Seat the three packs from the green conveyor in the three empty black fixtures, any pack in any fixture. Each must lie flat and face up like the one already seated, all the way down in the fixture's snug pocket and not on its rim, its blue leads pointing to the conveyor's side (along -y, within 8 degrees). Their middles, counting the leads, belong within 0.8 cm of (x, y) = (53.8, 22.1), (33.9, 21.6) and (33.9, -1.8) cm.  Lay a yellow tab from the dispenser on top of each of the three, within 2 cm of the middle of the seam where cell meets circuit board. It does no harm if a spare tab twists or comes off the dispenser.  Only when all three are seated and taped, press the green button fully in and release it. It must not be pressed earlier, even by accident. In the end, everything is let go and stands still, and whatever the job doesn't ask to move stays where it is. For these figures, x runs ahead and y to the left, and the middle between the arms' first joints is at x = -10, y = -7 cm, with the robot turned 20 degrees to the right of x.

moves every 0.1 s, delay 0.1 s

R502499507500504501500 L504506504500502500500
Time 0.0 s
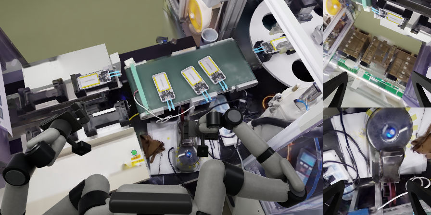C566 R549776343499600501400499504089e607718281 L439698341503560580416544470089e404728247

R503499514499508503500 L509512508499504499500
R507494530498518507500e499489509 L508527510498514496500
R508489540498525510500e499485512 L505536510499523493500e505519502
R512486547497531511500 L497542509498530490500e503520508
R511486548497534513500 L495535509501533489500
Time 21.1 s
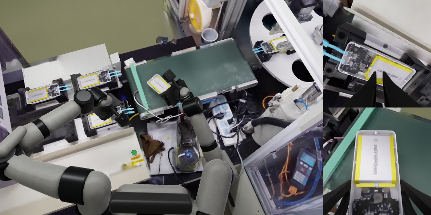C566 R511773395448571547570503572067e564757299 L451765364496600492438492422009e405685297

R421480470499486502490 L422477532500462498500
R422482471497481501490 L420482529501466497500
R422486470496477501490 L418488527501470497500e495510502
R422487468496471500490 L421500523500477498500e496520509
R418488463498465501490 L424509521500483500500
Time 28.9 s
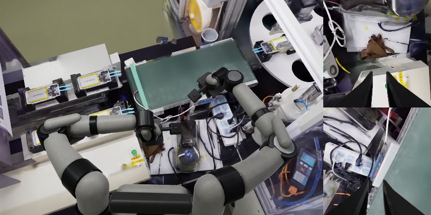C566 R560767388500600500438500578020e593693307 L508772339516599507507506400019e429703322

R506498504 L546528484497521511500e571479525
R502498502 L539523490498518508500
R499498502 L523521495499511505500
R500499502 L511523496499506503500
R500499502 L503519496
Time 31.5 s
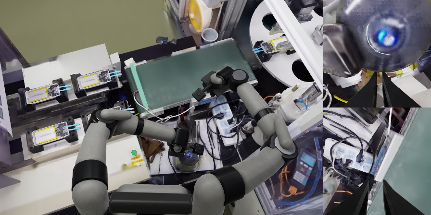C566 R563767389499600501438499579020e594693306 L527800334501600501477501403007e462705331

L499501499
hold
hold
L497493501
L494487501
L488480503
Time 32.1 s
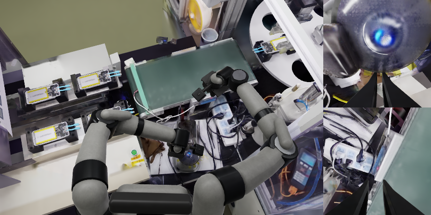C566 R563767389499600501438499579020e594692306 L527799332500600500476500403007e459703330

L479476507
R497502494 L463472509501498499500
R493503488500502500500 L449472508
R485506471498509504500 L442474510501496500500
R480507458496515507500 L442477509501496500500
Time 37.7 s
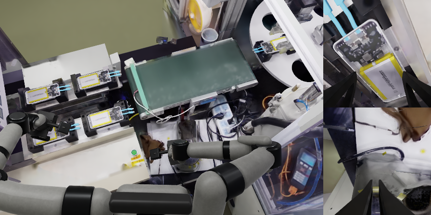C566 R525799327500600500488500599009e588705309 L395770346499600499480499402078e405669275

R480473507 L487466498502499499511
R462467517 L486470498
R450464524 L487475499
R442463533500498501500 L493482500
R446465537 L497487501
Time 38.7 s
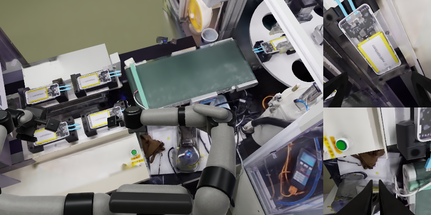C566 R478771355501600500488500599009e548694328 L390759344500600500480500402089e406666268

R431476524 L500494502
R443481519 L499496502
R453485514
R469495507
R478500505
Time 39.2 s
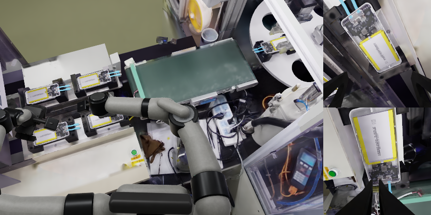C566 R453764366501600502487499599009e523689328 L389757345500600500480500402089e406666267

R489507500
R495511498
R499508498
R501504501
hold
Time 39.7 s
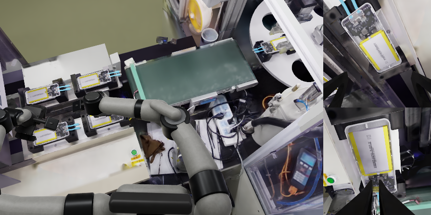C566 R451767365500600500486500599009e519691327 L389757345500600500480500402089e406665267

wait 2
R500505501
R500510500
R501515500
R501516500
R501514500
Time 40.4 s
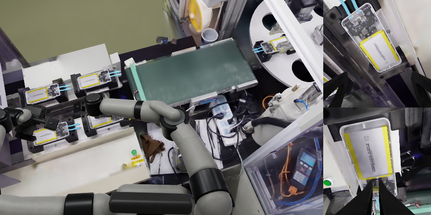C566 R451772366500600501486499599009e518693327 L389757345500600500480500402089e406665267

R500512499
R499509500
R499508499
R500505500500499500512
R500503500500499500512
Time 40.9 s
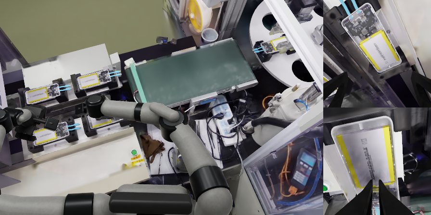C566 R451776366500600501486499599012e518696327 L389757345500600500480500402089e406665267

R500500500500499500508
hold
hold
hold
R500493500
R500486500
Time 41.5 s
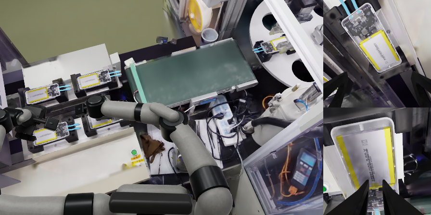C566 R451776366500600501485499599019e518696327 L389757345500600500480500402089e406665267

R504482501 L508501499500502500500
R509481502500499500500 L516503498500504500500
R529486506499496500500 L537507496498512500500
R546489510499494500500 L551512493497519501500
R567493518499494500500 L566515492496527501500
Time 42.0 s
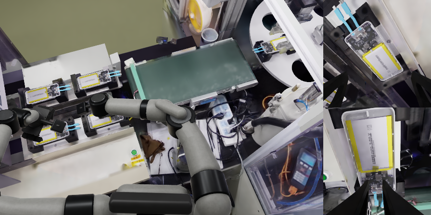C566 R458768367499600502476497597019e529690328 L402759342501600498466498406089e406665268

R577496521499493499500 L573514494495532501500
R582498520498492499500 L576514495494536500500
R580497519499492499500 L574515494494538501500e497508529
R578496520500492499500e560489484 L572515489499538501460e497510524
R578496520500492499500e556493481 L574518483502537500460
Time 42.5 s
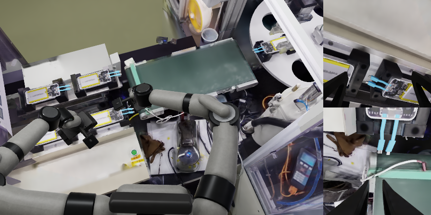C566 R495767375500600502460498591019e558682324 L437764341494600494419492442076e407666277

R577498518500493500500 L575520478501536498460
R575499517500493500500 L578516485501537498465
R567499515500494500500 L579515486501538497481
R561501513499495499500 L579516484500539497493e512530556
R554501511499495500500 L579517484499539497500e518539560
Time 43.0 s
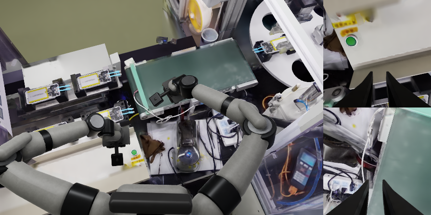C566 R528767383499600502447498585019e577679315 L473772332494600501400494502019e413673296

R552500511499495500500e521506488 L578518484498539498500
R555498513500496500500e520508489 L576519482497539498500
R559499514500496499500 L576516487499539497500
R553502510499497499500 L573516488499538497500e554547546
R542500509499498500500 L569517486498537498500e557549537
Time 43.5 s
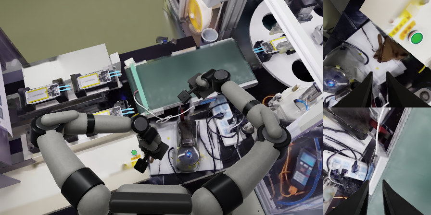C566 R555767388500600501439499579019e585681310 L508780326497600501423497564019e431690321

R525498506 L557516487498530497500
R515498504 L547513488499525497500
R507498502 L529514492499517498500
R503498502 L518517495499510499500
R500498501 L508516494499505499500
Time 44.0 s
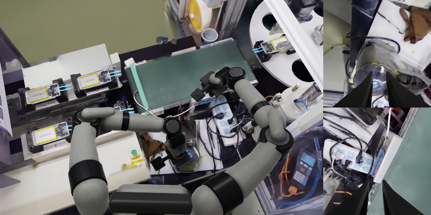C566 R562767389499600501438499578019e587682309 L526787323499600501451498587019e450704330

R500498501 L504515497
L502508494
L501505495e500509499
L501502495e499507499
L501501496
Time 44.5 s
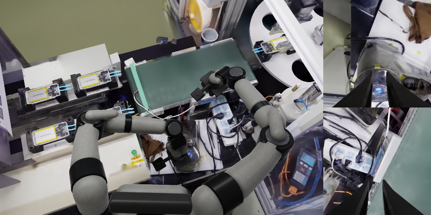C566 R562767389499600501438499578019e587682309 L527791322499600501452499588019e451708330

L502500499
L502500499
hold
L502505500
L502510500
L503515500499499500500
L503517499
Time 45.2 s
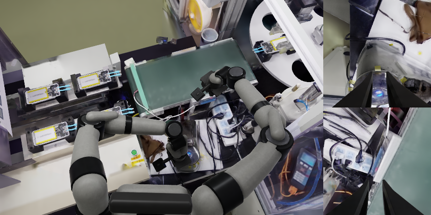C566 R562767389499600501438499578019e587682309 L527793322499600501452498588019e452711330

L502516498
L501513496
L500511496
L499510496
L499507496
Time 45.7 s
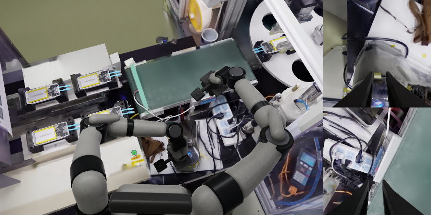C566 R562767389499600501438499578019e587682309 L528799323500600501451499587019e453716329

L499504496e499506498
L499502497499501500489e499505498
L499502498500500500489
L500500502501499500495
hold
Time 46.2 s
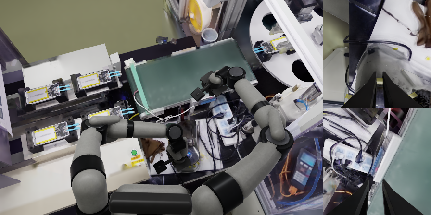C566 R562767389499600501438499578019e587682309 L528801322499600500452500588008e453718328

hold
hold
hold
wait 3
L498493498
L496487497
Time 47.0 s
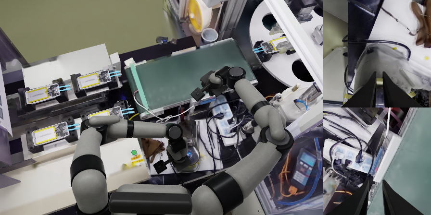C566 R562767389499600501438499578019e587682309 L528800321500600500451500587008e452716329

L485478498499498503500
L474473504500495506500
L453471511499491514500
L437472516499488521500
L425478520502482525500e479453493
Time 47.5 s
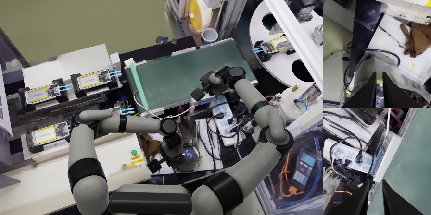C566 R562767389499600501438499578019e587682309 L517788321489599496444498583008e446705328

L422484521505478525500e478457488
L420490517509474515500
L422491513513472506500
L420490512512474497500
L419489510509478492500
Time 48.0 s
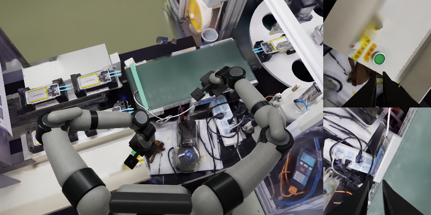C566 R562767389499600501438499578019e587682309 L481782330467595498419473552008e428686318

L421484510507483490500e446478429
L421482509505485490500e458482431
L424482510503486490500
L423484505501488491500
L424483508501489492500
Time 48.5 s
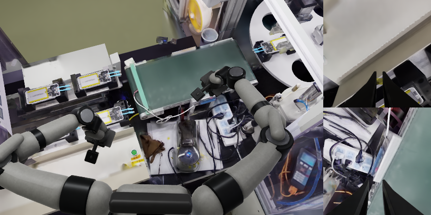C566 R562767389499600501438499578019e587682309 L441772337487599501404487524008e405675287

L424482510501489493500
L427484508499490494500
L432486507498491494500
L444490505498493495500e493506498
L454494503498493496500e493508501
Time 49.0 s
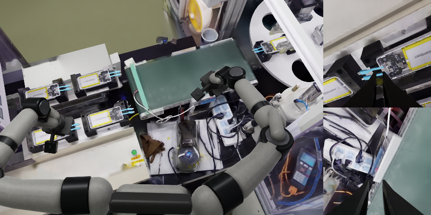C566 R562767389499600501438499578019e587682309 L406763346497600503400497509008e402672279

L469504497497494497500
L477511492496495498500
L490511496498498499500
L497511500
L500508499
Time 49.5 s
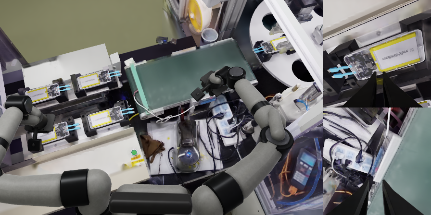C566 R562767389499600501438499578019e587682309 L396765346499600500400499503008e401675280

L501504499
hold
hold
L501506500
L501511500
L501515499
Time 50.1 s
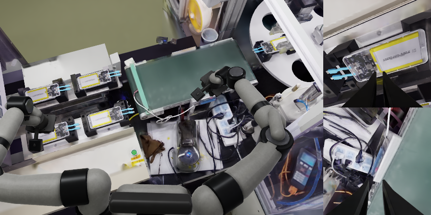C566 R562767389499600501438499578019e587682309 L397767347500600501400500503008e401676280

L501518498
L501517497
L500515497
L500512498
L499511498
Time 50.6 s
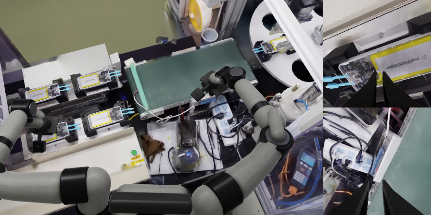C566 R562767389499600501438499578019e587682309 L397773347500600501400500503008e400678282

L500508498499500500511
L499505497499500500511
L499502498499500500508
L500502498
L500502498
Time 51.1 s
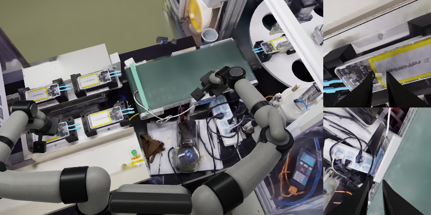C566 R562767389499600501438499578019e587682309 L397775347500600501400500503019e400679283

L501502498
L500502498
hold
hold
hold
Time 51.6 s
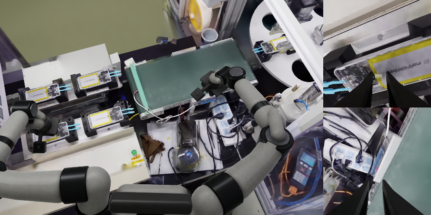C566 R562767389499600501438499578019e587682309 L397775346500600500400500503019e400679283

hold
R494501496 L500496500
R487503491 L500492500
R469507478501498499500 L499480499500500500540
R456509469 L497470500500500500540
R446508463503497500500 L491463500501499500540
R443507463504496499500 L487464500502499500537
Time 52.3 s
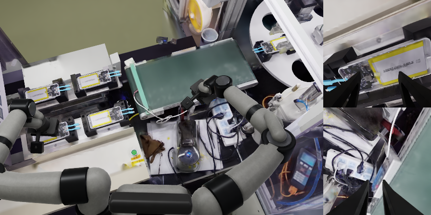C566 R547771378502600502436500577019e587681308 L396769344500600498400500503064e400677281

R442508460504495498481 L487470498502500500526
R441508460504494498481e492506509 L488475498501500500511
R439509458504494497493e488512515 L494482500
R438512455502495497500 L497486502
R438515452501495497500 L499490502
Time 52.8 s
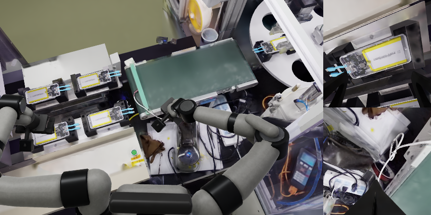C566 R521774361506599509432497573000e582681311 L392760343500600498400500503089e401673278

R437515451501494498500 L498492502
R439515453502495498500 L499494503
R441515454502495498500 L499494502
R449514460501495498500e452528521 L499494502
R457513466500495498500e456527515 L499494502
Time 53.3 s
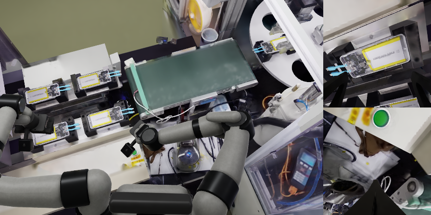C566 R491781341509599513427498568000e563690324 L391759343500600498400500503089e401673278

R473515477 L500496502
R482516483500498498500 L501498501
R491515491
R497514496
R500509499
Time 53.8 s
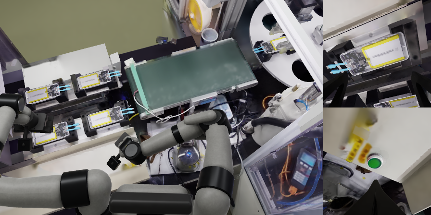C566 R480787332511599513425500566000e550699328 L391758344500600499400500503089e401673277

R501504500
hold
hold
R501507500
R501513499
R502517498
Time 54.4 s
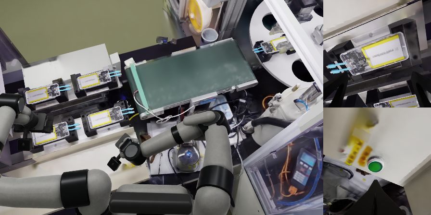C566 R481791332512598513425500566000e550701328 L391758344500600499400500503089e401673277

R500516499
R499513499
R499512499
R499509499
R499508499
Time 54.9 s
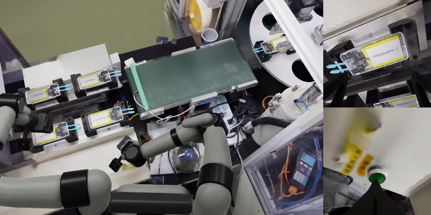C566 R481797332512598513426500567000e549705328 L391758344500600499400500503089e401673277

R499506499
R499504499
R499504499
R499504499
R499504499
R499504499
R499504499
R499504499
R499504499
R499504499
R499504499
R499504499
R499504499
R500498500
R501493500
R500481500500500500540
R500471500500500500540
